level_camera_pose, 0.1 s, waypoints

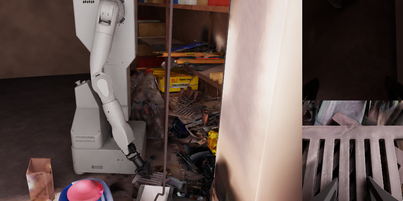R -8 1030 1460, 60 77 -20, -31 0 -95, 40. L -365 1061 2292, 48 88 -2, -5 0 -100, 89. Base. Head -18 71. Camera 1222, 0 34 94, 100 0 0
R498758615560577480469500405040 L409765823548588498495500400089 B500500500 E500500

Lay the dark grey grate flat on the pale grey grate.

R500754616561577480469499405042 L411765824549587498495501400089 E500499
